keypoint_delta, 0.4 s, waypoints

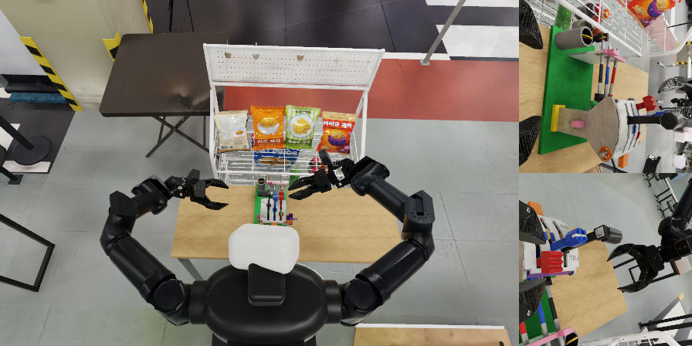R 135 1131 568, -88 46 -15, 4 37 93, 41. L -122 1209 587, 88 47 5, 5 0 -100, 80. Camera 1347, 1 86 50, 100 -1 0

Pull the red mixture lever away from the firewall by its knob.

R474516496500498495500502503 L500500500
